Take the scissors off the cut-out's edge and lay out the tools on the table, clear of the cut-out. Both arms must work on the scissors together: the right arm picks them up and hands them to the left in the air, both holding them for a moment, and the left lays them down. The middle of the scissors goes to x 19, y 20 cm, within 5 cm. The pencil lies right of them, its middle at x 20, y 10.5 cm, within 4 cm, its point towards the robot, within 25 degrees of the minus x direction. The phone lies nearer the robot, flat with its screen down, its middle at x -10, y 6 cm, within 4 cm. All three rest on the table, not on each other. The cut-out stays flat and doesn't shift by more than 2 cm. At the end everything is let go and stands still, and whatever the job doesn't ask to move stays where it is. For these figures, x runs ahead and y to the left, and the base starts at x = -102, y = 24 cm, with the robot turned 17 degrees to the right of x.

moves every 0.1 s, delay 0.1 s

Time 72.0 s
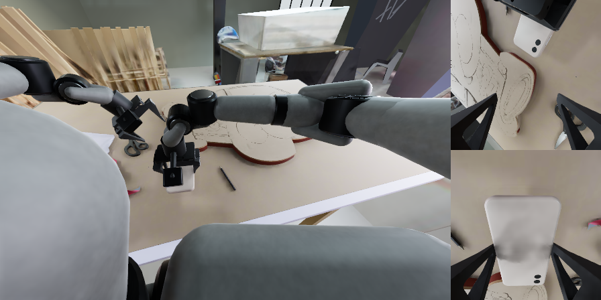C546 R464603320498600498402498480079e556540312 L439581346540590519429543444090e416515259

R494523501 L474504495500498512500
R497521503e491495498 L478505495500498510500
R499515502e493491498 L485504496499498507500
R499507502 L489503496499499505500
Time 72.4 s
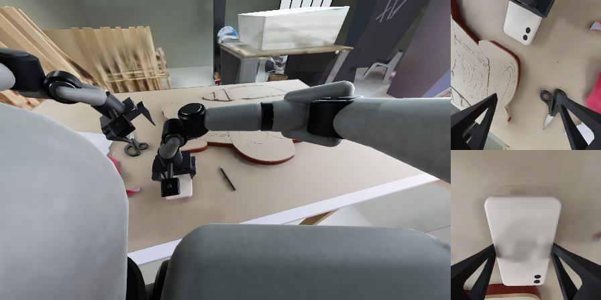C546 R463612320500600500402500479079e552540312 L431582346528594521426534443090e416513257

R496498502 L493504496499499503500
R497498501 L495504496
R498499502 L496504497
R499499503 L497503497
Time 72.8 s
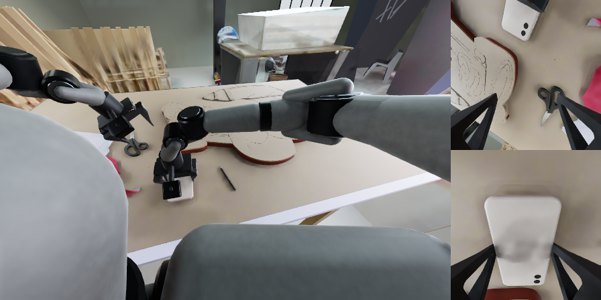C546 R462612320500600500402500479079e551539312 L430582346526594521425533442090e416513257

R499499502 L497503497
R499499502 L498502498
R499499502 L498501498
R500499502 L498501499
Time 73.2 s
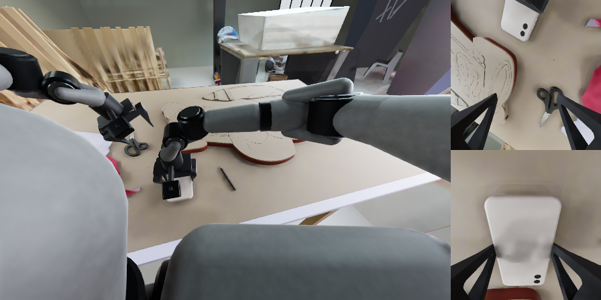C546 R462612320499600500402499479079e551539312 L430582345525595520425533442090e416513257

R500498502 L499500499
R499498501
hold
R501502501
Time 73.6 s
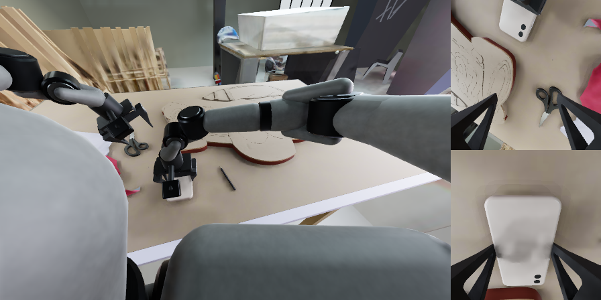C546 R462612321499600500402499479079e551539312 L430583345525595520425532442090e416513257

R501505501500500499490
R502506501
R502506499
R501505498
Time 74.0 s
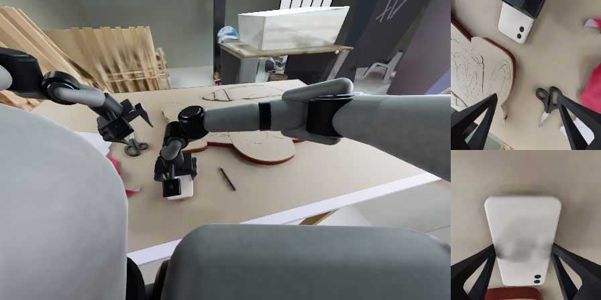C546 R462613322499600500402499481079e550539312 L430583345525595520425532442090e416513257

R501505498e496495499
R501505498e496495499
R501504497
R500504497
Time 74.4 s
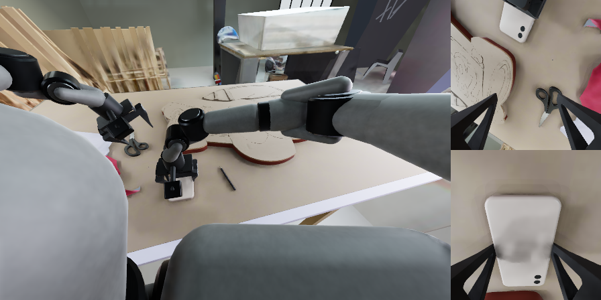C546 R462615322499600500402499480079e550539312 L430583345525595520425532442090e416513257

R500504497
R500504497
R501505498
R501506497
R500500500500500500490
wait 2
R501502499
R501502498500500500514
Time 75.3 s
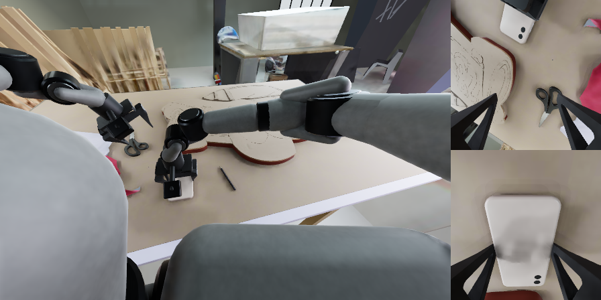C546 R462615322499600500402499480079e549539312 L430583345525595520425532442090e416513257

R501501499500500500511
R500501500500500500510
hold
hold
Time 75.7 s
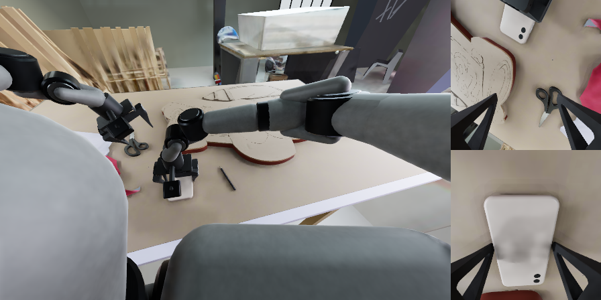C546 R462615322498600500402498481088e550538312 L430583345525595520425532442090e416513257

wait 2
R501496500
R501491500
R501480500
R503471500
R515468505500502501500 L501500500
R530474507500504502500
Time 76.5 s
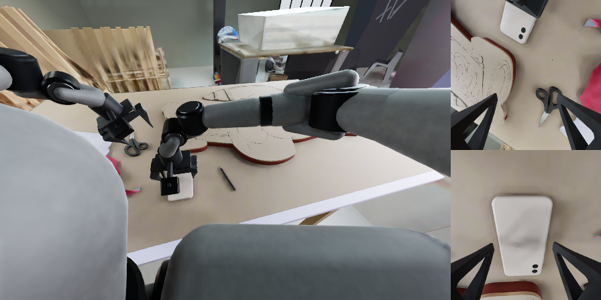C546 R463606321497600500402497480088e554535311 L430583345525595520425532442090e416513256

R545481511499506502500 L507501498499501500500
R551484514499508503500e549478490 L511501497498502500500
R554485514500508504500e552478485 L522503494496502501460
R556486513501507503500 L530504493496502501460
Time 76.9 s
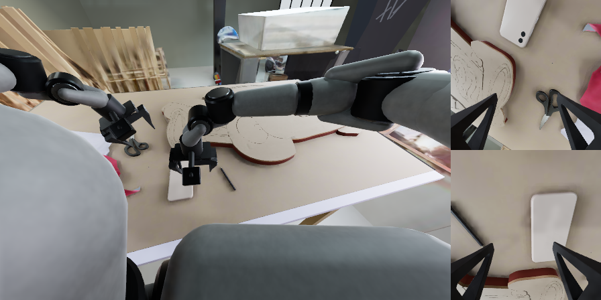C546 R481600326494600501401494488088e571528308 L433584343523596517424529441076e417513256

R559489511500507503500 L542506489494504501460
R560489512499508504500 L546507489493504502471
R559489512499508504500 L553508488493505501487
R559489512500508504500 L554508487493505501500
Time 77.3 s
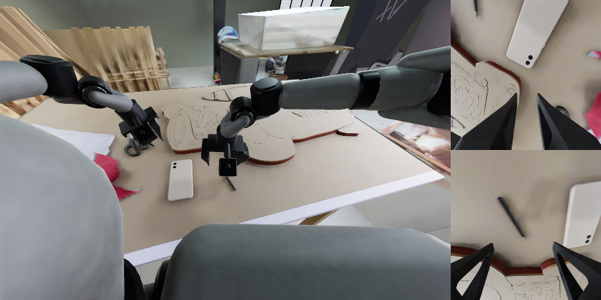C546 R501597329490600501401490496088e588522299 L448587339522597508422522442027e417513257

R558488510500507504500 L553508486492505502500
R558488511500507504500 L554508487492506502500
R558488512500508504500 L554508487493506501500
R558488512501508504500 L554509486493505501500
